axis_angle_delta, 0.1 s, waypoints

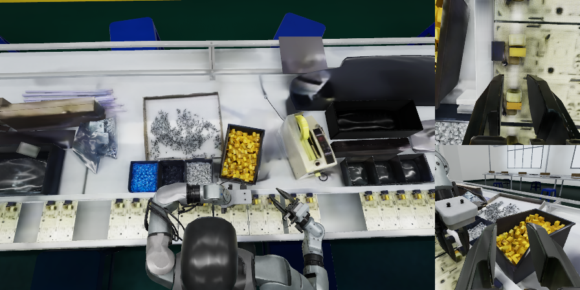R 222 -204 208, 68 73 10, 73 -68 -1, 28. L 210 -64 99, 2 -33 -94, -100 -5 0, 22. Camera 78 3 1079, 34 -1 -94, 1 -100 1

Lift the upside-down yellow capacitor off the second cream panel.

right position: -0.1 0.0 -0.1; rotation: 0.00 0.71 -0.71 0.4; gripper: 2.9
left position: -1.2 5.5 1.0; rotation: -0.25 0.68 -0.69 1.4
